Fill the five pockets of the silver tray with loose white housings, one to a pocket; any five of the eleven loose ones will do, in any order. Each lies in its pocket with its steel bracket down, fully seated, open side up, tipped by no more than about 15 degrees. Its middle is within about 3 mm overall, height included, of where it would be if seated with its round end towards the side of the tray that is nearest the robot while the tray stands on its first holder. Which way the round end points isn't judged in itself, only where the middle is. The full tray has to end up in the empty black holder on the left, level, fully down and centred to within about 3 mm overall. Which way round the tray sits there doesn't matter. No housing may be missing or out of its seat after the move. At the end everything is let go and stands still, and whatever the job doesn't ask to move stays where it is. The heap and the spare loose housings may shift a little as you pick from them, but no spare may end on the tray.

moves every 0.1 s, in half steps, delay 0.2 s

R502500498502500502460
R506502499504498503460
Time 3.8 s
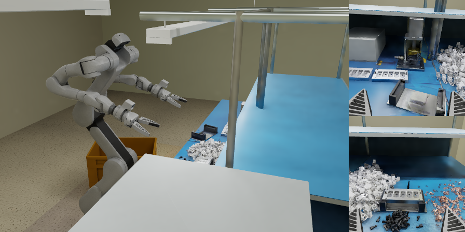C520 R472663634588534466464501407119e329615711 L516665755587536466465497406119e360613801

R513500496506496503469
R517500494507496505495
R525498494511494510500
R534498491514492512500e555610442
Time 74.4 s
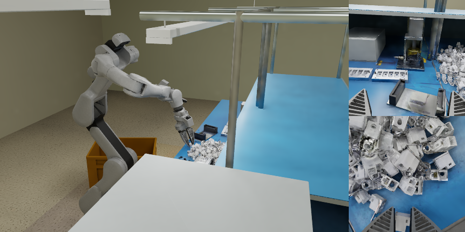C520 R525708681531595503418528449022e445606617 L516665755587536466465497406119e360613801

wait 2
R500506500
R500510500
R500508500
R500508500
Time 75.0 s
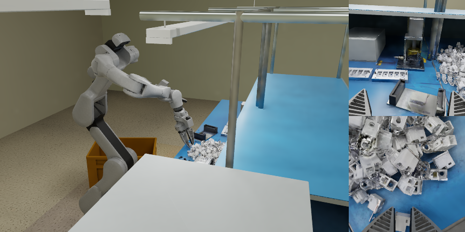C520 R525710681530595503418528449022e445606618 L516665755587536466465497406119e360613801

R500510500
R500508500
R500506500
R500500500
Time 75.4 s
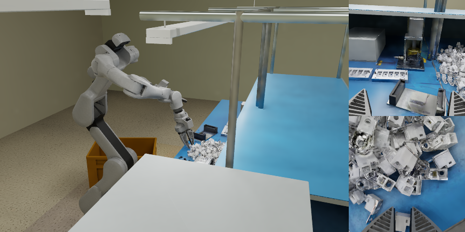C520 R525711681530595503418528449022e445607618 L516665755587536466465497406119e360613801

hold
R500498500
R498496500
hold
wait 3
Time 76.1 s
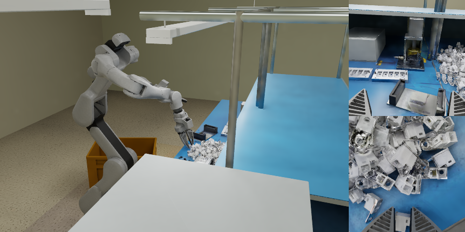C520 R524711681530595503418528449022e444607618 L516665755587536466465497406119e360613801

R500498498500500500515
R503498496500500500515
R502498498500500500512
hold
hold
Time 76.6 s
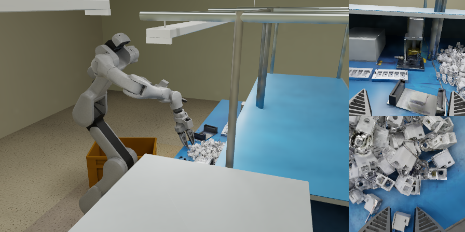C520 R524711681530595503418528449035e444607618 L516665755587536466465497406119e360613801

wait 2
R507488497
R511474496498500498500
R509470495
R502470500501498496500
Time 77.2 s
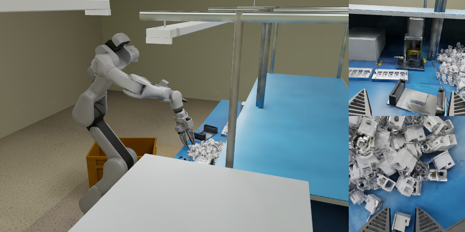C520 R525710680530595503419527449035e444606617 L516665755587536466465497406119e360613801

R498476500499492492500
R498482498500484490500
R494490499498476488500
R494490497496472483500
